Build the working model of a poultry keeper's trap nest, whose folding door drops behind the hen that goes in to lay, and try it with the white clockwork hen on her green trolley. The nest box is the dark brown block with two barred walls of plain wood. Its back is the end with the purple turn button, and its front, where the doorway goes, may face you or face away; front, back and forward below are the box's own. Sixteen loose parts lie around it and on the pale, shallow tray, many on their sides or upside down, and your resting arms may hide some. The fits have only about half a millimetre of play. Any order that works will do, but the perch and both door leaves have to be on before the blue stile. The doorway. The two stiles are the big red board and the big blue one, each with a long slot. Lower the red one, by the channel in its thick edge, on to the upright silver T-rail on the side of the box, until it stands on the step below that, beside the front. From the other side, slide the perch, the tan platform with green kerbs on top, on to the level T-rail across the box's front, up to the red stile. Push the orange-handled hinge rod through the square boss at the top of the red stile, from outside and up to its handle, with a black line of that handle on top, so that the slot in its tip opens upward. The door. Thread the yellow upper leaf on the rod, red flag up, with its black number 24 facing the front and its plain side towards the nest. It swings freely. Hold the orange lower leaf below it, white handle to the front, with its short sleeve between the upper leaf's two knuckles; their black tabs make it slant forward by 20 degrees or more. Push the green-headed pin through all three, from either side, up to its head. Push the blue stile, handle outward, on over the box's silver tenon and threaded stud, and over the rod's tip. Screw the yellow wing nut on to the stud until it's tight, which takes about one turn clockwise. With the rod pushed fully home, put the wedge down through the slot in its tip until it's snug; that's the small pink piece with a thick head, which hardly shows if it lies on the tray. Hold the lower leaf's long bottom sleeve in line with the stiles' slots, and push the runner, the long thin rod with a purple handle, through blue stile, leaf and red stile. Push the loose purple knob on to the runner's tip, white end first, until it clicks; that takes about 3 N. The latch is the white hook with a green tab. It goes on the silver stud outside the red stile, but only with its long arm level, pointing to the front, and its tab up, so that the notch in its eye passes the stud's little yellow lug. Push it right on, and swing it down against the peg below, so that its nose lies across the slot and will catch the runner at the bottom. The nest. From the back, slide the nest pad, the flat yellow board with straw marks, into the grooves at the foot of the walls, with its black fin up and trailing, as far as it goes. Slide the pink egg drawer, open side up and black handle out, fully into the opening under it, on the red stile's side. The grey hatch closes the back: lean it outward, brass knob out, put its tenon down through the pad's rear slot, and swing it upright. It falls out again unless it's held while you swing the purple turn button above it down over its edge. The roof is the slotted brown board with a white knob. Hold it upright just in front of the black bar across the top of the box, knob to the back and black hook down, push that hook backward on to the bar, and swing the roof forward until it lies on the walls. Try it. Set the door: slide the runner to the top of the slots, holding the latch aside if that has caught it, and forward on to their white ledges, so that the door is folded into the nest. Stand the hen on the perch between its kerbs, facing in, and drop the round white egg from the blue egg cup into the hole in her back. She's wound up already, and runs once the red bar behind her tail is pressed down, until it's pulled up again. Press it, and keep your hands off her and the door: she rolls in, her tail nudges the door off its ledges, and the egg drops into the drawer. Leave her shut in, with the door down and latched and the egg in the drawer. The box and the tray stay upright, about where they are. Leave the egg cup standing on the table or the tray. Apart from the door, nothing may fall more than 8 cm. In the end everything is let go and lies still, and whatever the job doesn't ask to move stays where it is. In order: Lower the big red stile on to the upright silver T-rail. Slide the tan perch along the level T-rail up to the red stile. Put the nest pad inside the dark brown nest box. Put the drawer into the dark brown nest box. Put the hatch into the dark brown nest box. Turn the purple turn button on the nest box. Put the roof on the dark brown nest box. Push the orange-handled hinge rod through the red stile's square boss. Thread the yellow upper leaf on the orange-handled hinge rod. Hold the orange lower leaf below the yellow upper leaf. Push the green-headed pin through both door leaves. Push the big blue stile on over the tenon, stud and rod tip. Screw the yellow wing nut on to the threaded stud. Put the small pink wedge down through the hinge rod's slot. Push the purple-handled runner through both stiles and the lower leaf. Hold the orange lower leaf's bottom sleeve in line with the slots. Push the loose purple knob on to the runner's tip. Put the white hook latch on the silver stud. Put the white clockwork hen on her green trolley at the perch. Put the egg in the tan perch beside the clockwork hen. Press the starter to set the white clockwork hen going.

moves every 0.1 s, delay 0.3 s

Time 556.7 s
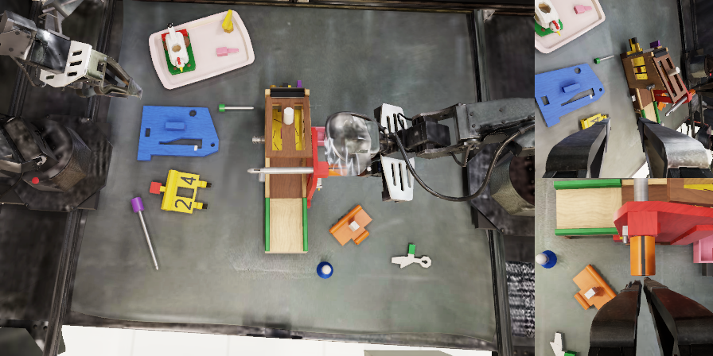C576 R534678298451587500499500600000 L446658325566575503427564526028

L501510502499501504500
L501510502498501504500
R501500500 L516510500501507507520
R502501500 L530510498504513510520
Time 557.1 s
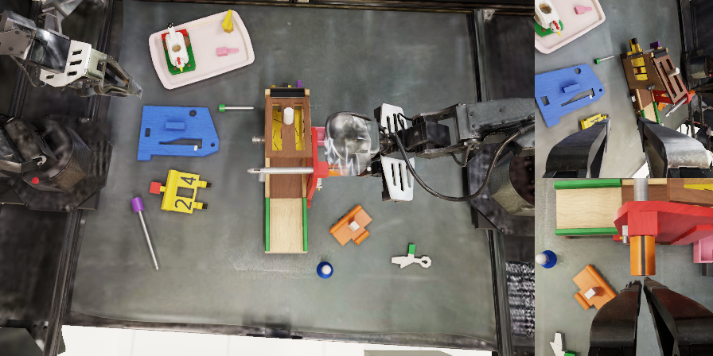C576 R534678298451587500499500600000 L446658326566575503427563526028

L539513491506519511511
L539515488507520511500
L527522486508519510500
L516526483509520509500
